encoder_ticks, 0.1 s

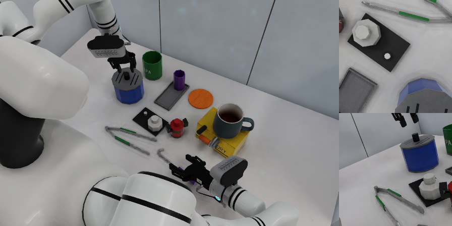R joints 16 120 -36 -44 -124 -103 71, 279 -133 64, 24 89 -38, 89 -36 -28, 62. L joints -62 -97 93 58 135 100 -53, 448 180 160, 14 -6 -99, -45 89 -12, 39. Camera -61 -293 835, 51 30 -81, 51 -86 0
2229,3411,1636,1543,636,872,2856,62,1342,939,3102,2711,3583,3182,1442,39

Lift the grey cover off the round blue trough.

2229,3411,1636,1543,636,872,2856,62,1338,939,3131,2738,3608,3180,1450,38
